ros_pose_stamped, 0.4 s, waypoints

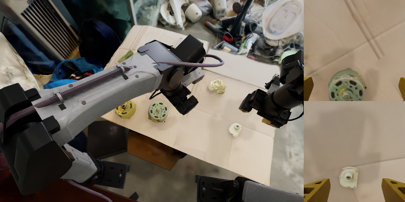R 256 -289 77, 1 -1 -100, -45 -89 1, 58. L 284 -22 111, 17 -20 -97, -71 -71 2, 93. Camera 61 0 601, 36 11 -93, 14 -99 -6
right_pose: {position: {x: 0.2558, y: -0.2894, z: 0.0772}, orientation: {x: 0.973, y: -0.231, z: 0.004, w: 0.004}}
right_gripper: {position: 0.0583}
left_pose: {position: {x: 0.2839, y: -0.0224, z: 0.1113}, orientation: {x: 0.916, y: -0.379, z: 0.117, w: 0.058}}
left_gripper: {position: 0.0934}

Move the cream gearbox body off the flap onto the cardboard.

right_pose: {position: {x: 0.3432, y: -0.3819, z: 0.0732}, orientation: {x: 0.989, y: -0.140, z: 0.043, w: 0.009}}
right_gripper: {position: 0.0593}
left_pose: {position: {x: 0.3702, y: -0.1641, z: 0.1060}, orientation: {x: 0.796, y: -0.555, z: 0.195, w: 0.141}}
left_gripper: {position: 0.0940}
